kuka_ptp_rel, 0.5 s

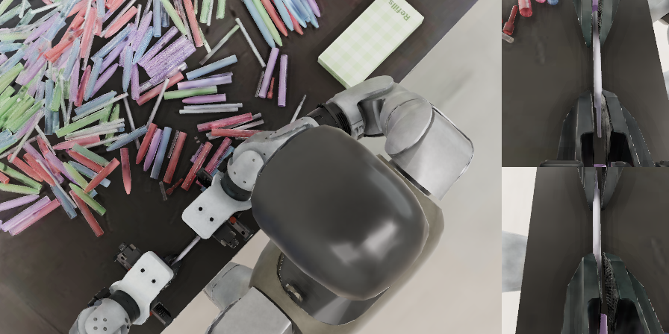R joints -33 -18 59 -25 10 58 29, 140 98 11, -3 72 -70, 100 4 0, 5. L joints 7 73 -23 -3 -23 -21 -56, 138 153 10, 2 -77 -64, -100 -4 1, 5. Camera 38 99 1057, 12 -11 -99, -70 -71 0

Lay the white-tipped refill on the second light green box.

R: PTP_REL {A1 -0.21, A2 0.30, A3 -0.05, A4 -0.11, A5 0.00, A6 0.97, A7 0.07}
R: GRIP(0.0)
L: PTP_REL {A1 -0.07, A2 0.00, A3 0.01, A4 -0.01, A5 0.01, A6 0.03, A7 -0.02}
L: GRIP(26.1)
